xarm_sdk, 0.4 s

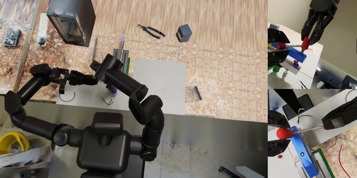R 335 23 221, 1 2 -100, 90 -44 -1, 30. L 357 139 205, 4 -98 -19, -46 15 -87, 16. Camera -20 -146 1445, 28 3 -96, 13 -99 0
right.set_servo_cartesian([334.5, 22.6, 221.5, -179.7, -1.4, 63.6])
right.set_gripper_position(245)
left.set_servo_cartesian([356.5, 139.3, 205.3, -102.5, -26.7, -171.9])
left.set_gripper_position(129)

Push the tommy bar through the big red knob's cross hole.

right.set_servo_cartesian([334.4, 21.5, 221.5, -179.8, -1.2, 63.6])
right.set_gripper_position(0)
left.set_servo_cartesian([355.8, 136.7, 205.2, -102.5, -26.6, -171.8])
left.set_gripper_position(0)
